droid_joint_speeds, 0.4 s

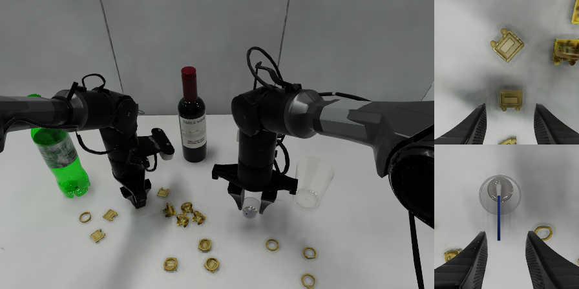R joints 34 122 -88 -1 64 47, 343 -91 74, -2 -1 -100, -26 -96 2, 32. L joints -23 126 -90 1 57 38, 392 142 36, -1 0 -100, -87 -48 1, 40. Camera -8 -31 561, 72 1 -69, 1 -100 0

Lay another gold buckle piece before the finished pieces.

[0.00, 0.00, 0.00, 0.00, 0.00, 0.00, 0.69, 0.00, 0.03, 0.02, 0.00, -0.05, 0.00, 0.59]
